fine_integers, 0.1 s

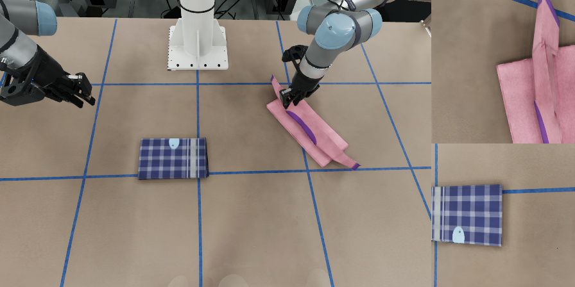R 462 -316 252, 0 30 -95, -1 -95 -30, 37. L 397 320 130, 0 -1 -100, -29 96 -1, 37. Camera 851 -5 809, -41 7 -91, 5 100 5
46191,-31640,25155,-28367,200,-31,3661,39689,31973,12994,4680,-31061,127,3696

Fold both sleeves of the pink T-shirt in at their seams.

46192,-31638,25157,-28365,197,-29,3672,36931,32244,6997,4686,-31055,118,3700
